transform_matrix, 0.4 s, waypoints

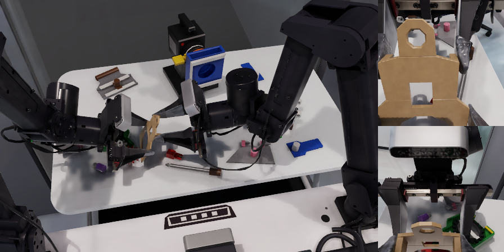R 233 40 114, 8 99 -14, 99 -6 15, 50. L 240 76 77, 0 -93 -37, -99 6 -15, 73. Camera -271 78 698, 64 -12 -76, -19 -98 0
right matrix: -0.143 0.987 0.078 0.233 0.151 -0.057 0.987 0.040 0.978 0.153 -0.141 0.114; gripper: 0.050
left matrix: -0.163 -0.987 0.000 0.240 -0.365 0.060 -0.929 0.076 0.916 -0.151 -0.370 0.077; gripper: 0.073

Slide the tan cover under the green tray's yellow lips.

right matrix: -0.145 0.986 0.077 0.233 0.149 -0.055 0.987 0.041 0.978 0.154 -0.139 0.114; gripper: 0.038
left matrix: -0.155 -0.988 0.002 0.240 -0.372 0.057 -0.927 0.087 0.915 -0.144 -0.376 0.082; gripper: 0.080
